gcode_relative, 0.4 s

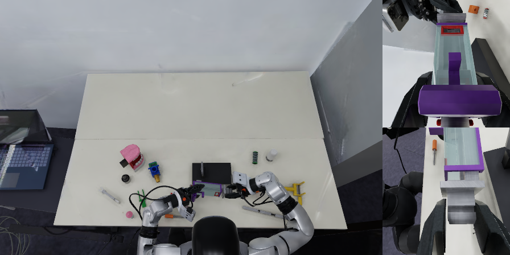R 226 -76 112, -11 81 -58, 96 -7 -28, 24. L 236 27 132, 39 -89 -25, -26 16 -95, 40. Camera -9 57 1138, 45 0 -89, -2 -100 -1

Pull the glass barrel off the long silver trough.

T1 G91 G1 X-0.3 Y0.4 Z-0.3 A0.0 B0.0 C0.0 S0.0
T2 G91 G1 X5.3 Y37.0 Z4.5 A0.0 B0.0 C0.0 S0.0
